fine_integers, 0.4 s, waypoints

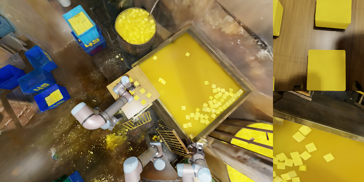R 375 -409 1071, 49 0 -87, 2 100 1, 88. L 471 355 756, -6 -18 -98, -98 21 2, 66. Camera 323 160 2077, 13 9 -99, 57 -82 0
37504,-40934,107071,331,26289,92,8758,47094,35543,75647,18660,-23159,1550,6633

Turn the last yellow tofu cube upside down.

37504,-40935,107073,333,26289,92,8760,46404,42634,80531,22394,-25236,-4447,6662
